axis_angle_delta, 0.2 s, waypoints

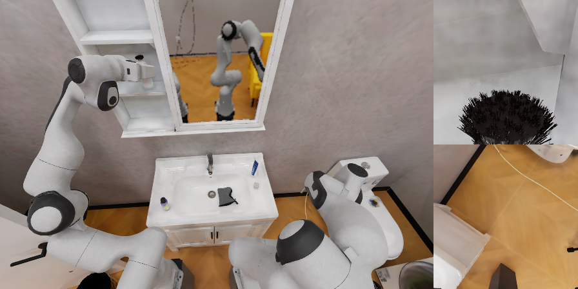R 214 -579 262, 0 0 -100, -82 -57 0, 78. L 657 225 745, 83 -40 -37, -43 -90 0, 64. Camera -122 -40 1116, 65 -4 -76, -7 -100 0

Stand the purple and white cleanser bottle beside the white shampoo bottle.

right position: 0.0 0.0 0.0; gripper: 7.8
left position: -2.5 1.2 0.0; gripper: 6.3
